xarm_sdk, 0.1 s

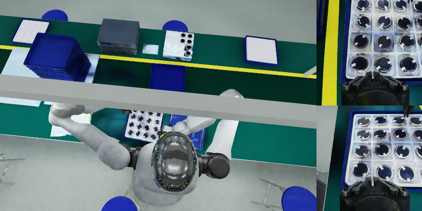R 210 65 30, 4 52 -86, 100 -7 0, 6. L 356 288 25, -4 -38 -93, -100 7 1, 6. Camera -23 53 1329, 34 2 -94, 10 -99 1
right.set_servo_cartesian([209.5, 64.7, 29.9, 179.9, -31.1, 85.9])
right.set_gripper_position(49)
left.set_servo_cartesian([356.3, 288.2, 25.3, 179.3, -22.3, -93.8])
left.set_gripper_position(49)

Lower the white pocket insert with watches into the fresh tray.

right.set_servo_cartesian([209.4, 63.6, 30.1, 180.0, -31.1, 85.9])
right.set_gripper_position(174)
left.set_servo_cartesian([356.4, 288.4, 26.1, 179.2, -22.2, -93.9])
left.set_gripper_position(175)
